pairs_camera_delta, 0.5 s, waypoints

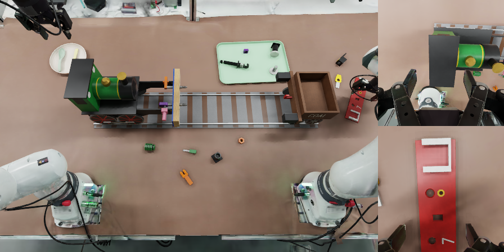R 860 -145 1116, 1 35 94, 90 40 -16, 86. L -432 -294 738, 0 36 93, 100 -3 1, 70. Camera 1039, -1 -35 -94

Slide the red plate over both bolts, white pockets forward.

R: position x=+2 y=+7 z=+26 rotation rx=+0.1 ry=-0.1 rz=+0.0 | L: position x=+0 y=+0 z=+0 grip=-1
